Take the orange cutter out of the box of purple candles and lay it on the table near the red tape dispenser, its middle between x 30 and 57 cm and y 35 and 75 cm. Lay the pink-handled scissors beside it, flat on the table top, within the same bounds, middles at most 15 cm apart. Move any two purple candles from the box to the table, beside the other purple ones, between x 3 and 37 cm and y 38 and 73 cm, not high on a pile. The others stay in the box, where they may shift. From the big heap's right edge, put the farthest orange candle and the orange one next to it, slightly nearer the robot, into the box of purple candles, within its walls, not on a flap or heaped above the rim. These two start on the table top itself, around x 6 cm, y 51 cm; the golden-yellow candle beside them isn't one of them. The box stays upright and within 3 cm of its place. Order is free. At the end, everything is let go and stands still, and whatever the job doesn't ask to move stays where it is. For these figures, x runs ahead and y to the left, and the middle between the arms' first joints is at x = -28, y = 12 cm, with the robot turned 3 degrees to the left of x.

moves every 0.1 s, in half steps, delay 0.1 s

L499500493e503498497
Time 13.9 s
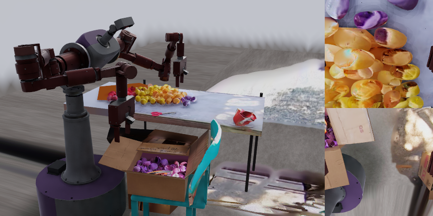C520 R457657584498600497465497406092e386577534 L528653779500600502469501405092e507635843

R498500507 L496506470499496499500e509494489
R498500507 L494510445497492497500e517486481
R500500506 L488512423496488498500e526480470
L481516408496486498500e532472461
L473522399496484498500e535466456
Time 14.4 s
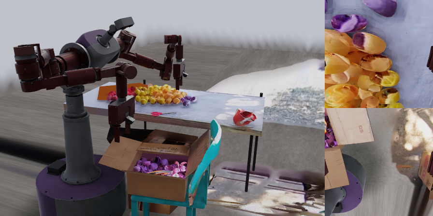C520 R457657584498600497465497406092e386577533 L526655766501600499478499402092e510632838

L464526396497480500500e537460451
L457532397499478499500e538456447
L451536405500478500500e535452447
L448540417500478503500e531452448
L449540432501476501500e528454451
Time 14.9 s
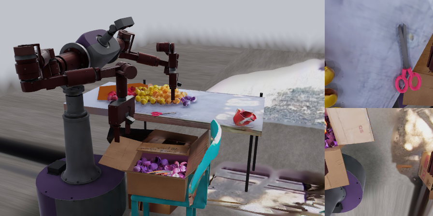C520 R457657584498600497465497406092e386577533 L515664740502600497500497400092e519621826

L452540446501476501500e524456455
L459540459504480502500e519458459
L468534472504482502500e514464465
L476526481503486500500e510474476
L486516491501492501500e506484486
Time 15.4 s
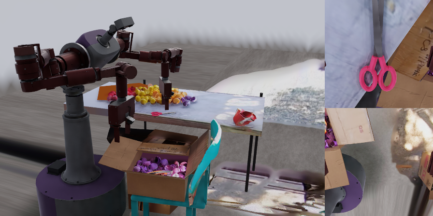C520 R457657584498600497465497406092e386577533 L504674728500600499521499402092e525611816

L494506497e502494496
hold
hold
hold
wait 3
L500508500500500500460
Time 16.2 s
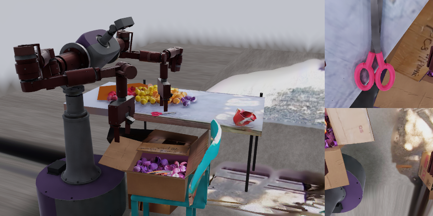C520 R457657584498600497465497406092e386577533 L502675727500600499523499403092e525609814

L501514501501502499460
L501514501501502499469
L500512500500500500483
L500512500500500500494e493528501
L500512500e493532501
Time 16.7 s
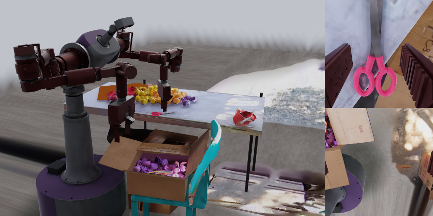C520 R457657584498600497465497406092e386577533 L502678727500600500522500402041e525610814

L499512501
L500508500
L500508500
L500508500e493522501
L500508500e493526501
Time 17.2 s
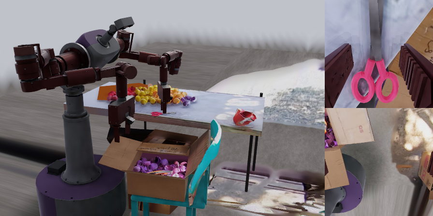C520 R457657584498600497465497406092e386577533 L502680727500600500522500402041e524615814

L499508501
L499506501
L500504500
L500504500
L501504501e493522501
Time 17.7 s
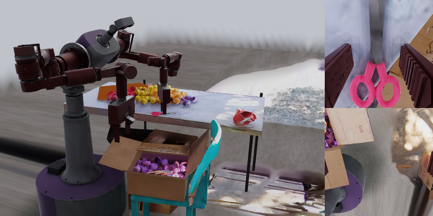C520 R457657584498600497465497406092e386577533 L502682727500600500522500402041e523618815

L501506501e492526500
L497506500
L497504500
L500504500
L500506500
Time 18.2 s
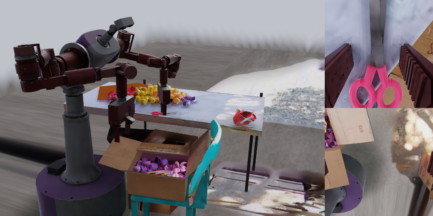C520 R457657584498600497465497406092e386577533 L502683727500600500522500402041e522621815

L500506500e492522500
L501506501e490526498
L499506501
hold
hold
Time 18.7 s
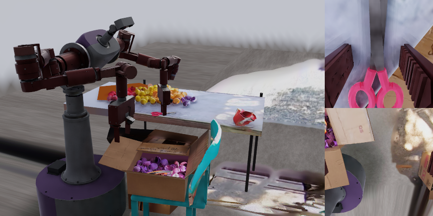C520 R457657584498600497465497406092e386577533 L502684727500600500522500402040e520625815

hold
hold
L500500500500500500460
L500500500500500500460
L500500500500500500482
L500500500500500500488
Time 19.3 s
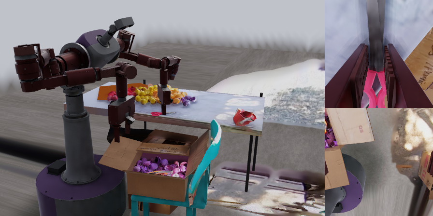C520 R457657584498600497465497406092e386577533 L503684728500600500522500402013e521625815

L500500500500500500488
L500500500500500500488
L500488500
L500476500
L500472500
L500472500
L500472500e500504492
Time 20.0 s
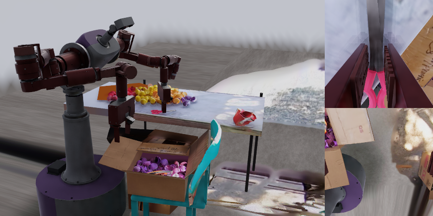C520 R457657584498600497465497406092e386577533 L503680728500600500522500402013e521624814

L500472500e499508490
L499472499
L499480499
L500492500
hold
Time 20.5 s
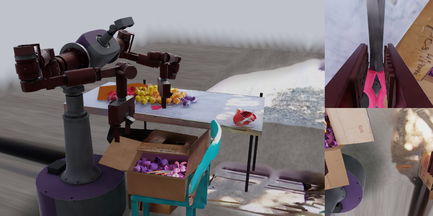C520 R457657584498600497465497406092e386577533 L502674727500600500522500402013e522623812

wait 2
L509502497e500498500
L533506494501498501490e501496501
L562508490501494501490e503492503
L591512491501492501490e504488504
L616516494503490503490e504486504
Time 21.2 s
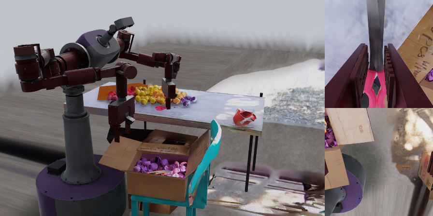C520 R457657584498600497465497406092e386577533 L512675726499600501524501403013e522622812

L636516503500488503490e506484506
L651516516499486501490e505482509
L658514532500486500490e506480506
L661512548500484500490e506480506
L654510560499484499490e506482506
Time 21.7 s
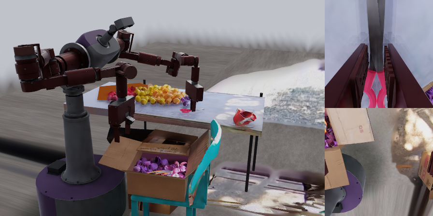C520 R457657584498600497465497406092e386577533 L546679729497600501533502406013e523618814

L640508569500486497490e504482507
L620504571500488497490e504484504
L599502566499490499490e503488506
L574502554499492499490e501490504
L539500532e501494504
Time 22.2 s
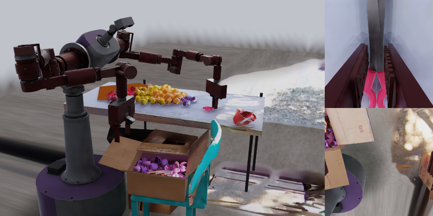C520 R457657584498600497465497406092e386577533 L584682748499600500544500410013e524613815

L514500512e500498503
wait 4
L500504500e499502501
L500514500e499506501
L500516500e499508501
L500508500e499504501
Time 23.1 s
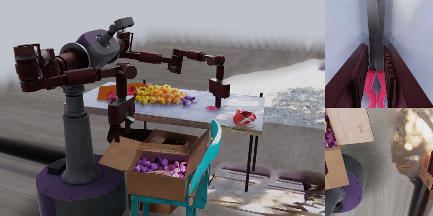C520 R457657584498600497465497406092e386577533 L587682750500600499545500411013e524613815

hold
hold
hold
hold
L500500500500500500540
L500500500500500500540
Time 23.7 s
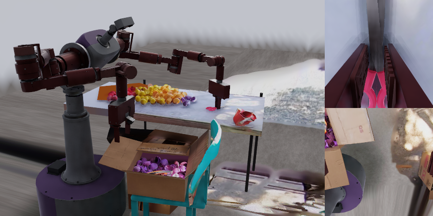C520 R457657584498600497465497406092e386577533 L587683751499600499545500411013e524613816

L501500501500500500527
L500500500500500500505
hold
hold
hold
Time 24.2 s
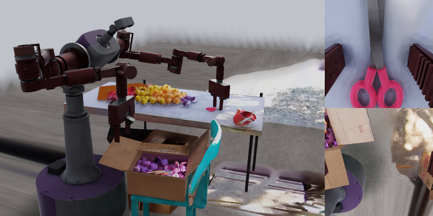C520 R457657584498600497465497406092e386577533 L587683751499600500545500411056e524613816

hold
L500488500
L500476500
L500474500
L500472500
L500480500
L500492500
hold
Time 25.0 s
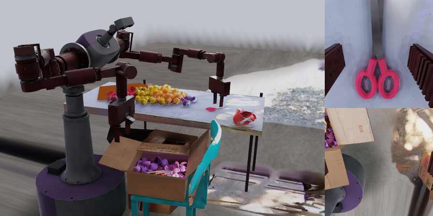C520 R457657584498600497465497406092e386577533 L588678751500600500545500411056e525611815

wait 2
L493500479e500502492
L467502421499502496500e504506466
L429506350496508493500e503510436
L388506298492512494500e502512407
L347502273489512494500e496514388
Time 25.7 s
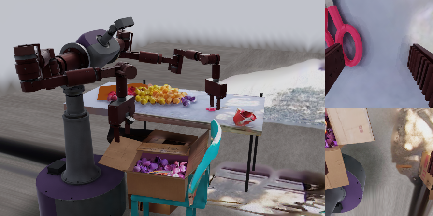C520 R457657584498600497465497406092e386577533 L577677728503600497544496410056e525612806

L316496275487514495500e489514381
L301492300486514500500e480512386
L310490335486512500500e477510400
L339490380489512500500e478508422
L401492434493508501500e486504453
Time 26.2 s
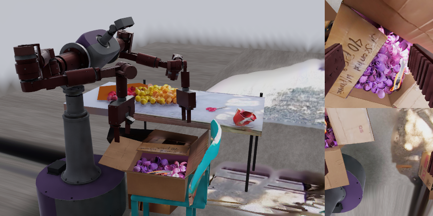C520 R457657584498600497465497406092e386577533 L529676676504599484534484407056e522615779

L462496475e495500483
L493500496
hold
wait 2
L491526481e490510484
L463592433499498501500e466536444
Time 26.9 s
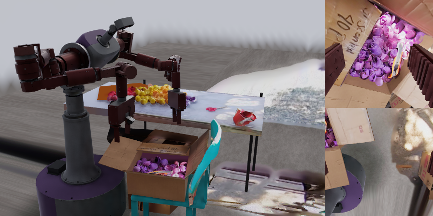C520 R457657584498600497465497406092e386577533 L520675671503598482532482407056e520615774

L427662382497498500500e432564399
L390692359494502497500e400578377
L368680358489506494500e381576381
L378634381487508493500e389556407
L414576424492508494500e422532439
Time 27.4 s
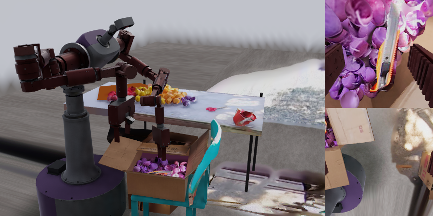C520 R457657584498600497465497406092e386577533 L497718639506597476531475408056e500631748

L462528472e467512477
L494504494
hold
hold
hold
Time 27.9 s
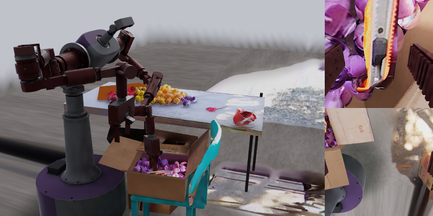C520 R457657584498600497465497406092e386577533 L489724632507596474528473408056e491635741

hold
L499506496497498500500
L502512493
L502510493499498499500
L502510496
L502512496
L500512497
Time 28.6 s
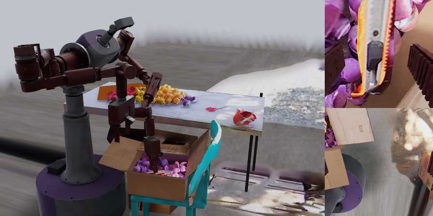C520 R457657584498600497465497406092e386577533 L490726630508596472529471409056e490636741

L500508497
L500508497
L500508497e502492496
L500508497e504490496
L500506497
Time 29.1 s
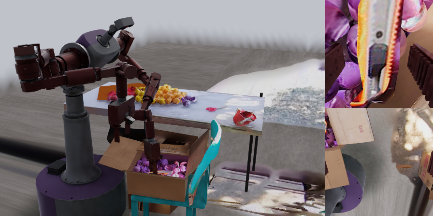C520 R457657584498600497465497406092e386577533 L490729630508596473529471409056e488636740

L501504499
L500504500
L500504500
L499504499
L500504497
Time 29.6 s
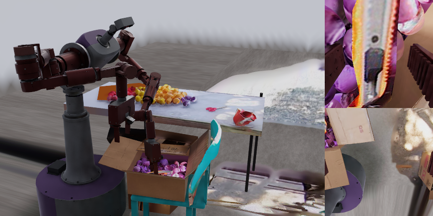C520 R457657584498600497465497406092e386577533 L491730629509596472529471409056e488635739

L500504497
L500506500
L500506500
L501504499
L500504497
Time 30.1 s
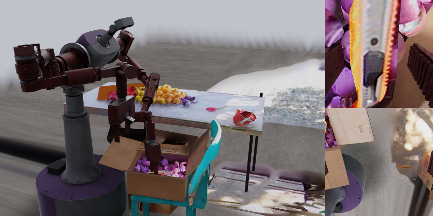C520 R457657584498600497465497406092e386577533 L491731629509596472529471409056e487636738

L499504499e503492497
L499504499e506492497
hold
hold
hold
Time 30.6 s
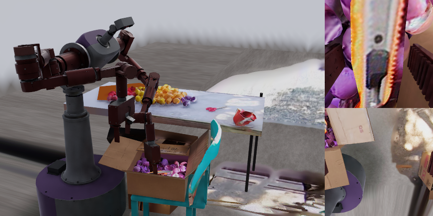C520 R457657584498600497465497406092e386577533 L490733629508596472529471409056e486635738

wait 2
L500500500500500500460
L500500500500500500460
L500502500500500500460
L500500500500500500460
L500500500500500500460
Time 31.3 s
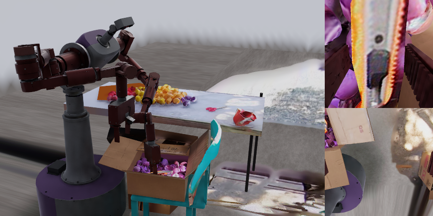C520 R457657584498600497465497406092e386577533 L490733629508596472529471409046e487635738

L500490503
L498478507
L498472507
L500472508
L500474508
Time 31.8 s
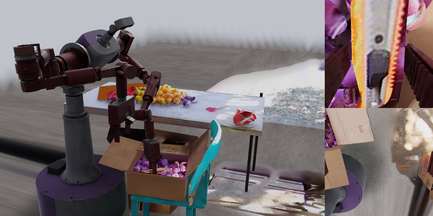C520 R457657584498600497465497406092e386577533 L489728630508596472529471409046e490633739

L503474509
L501476507
L500488503
hold
hold
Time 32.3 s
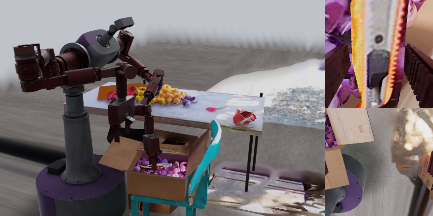C520 R457657584498600497465497406092e386577533 L489723631508596472529471409046e495630742

hold
L541482519503498500490e524490516
L634430568511492497490e569458550
L721358621516488496490e611420588
L735300649516488499490e620394615
L632372587507492499490e565432568
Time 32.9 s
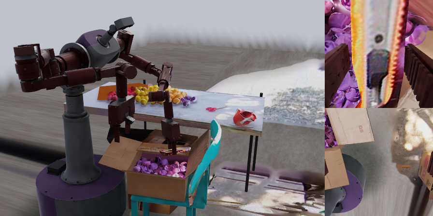C520 R457657584498600497465497406092e386577533 L514708646510597480533478408046e507623751

L593382574503496500490e547440561
L573384577e542444562
L551434539e520468533
L506492506
hold
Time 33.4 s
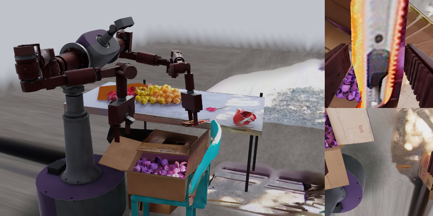C520 R457657584498600497465497406092e386577533 L542676666511598484536481409046e521607769

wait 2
L517500515e504500510
L558504552501498501490e513504540
L609508600501496504490e522508576
L642510644500494506490e526510605
L654510679498492504490e524510626
